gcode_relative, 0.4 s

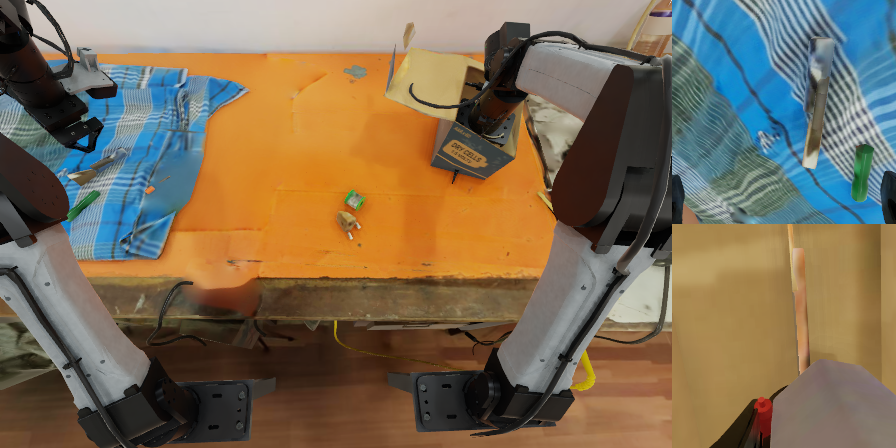R 478 -300 42, 24 -9 -97, -41 -91 -1, 23. L 461 464 124, 9 31 -95, -63 -72 -30, 98. Camera 57 3 567, 41 -3 -91, -4 -100 2

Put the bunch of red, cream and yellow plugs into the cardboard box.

T1 G91 G1 X-0.1 Y0.0 Z0.2 A0.0 B0.0 C0.0 S0.0
T2 G91 G1 X0.0 Y0.0 Z0.0 A0.0 B0.0 C0.0 S98.2
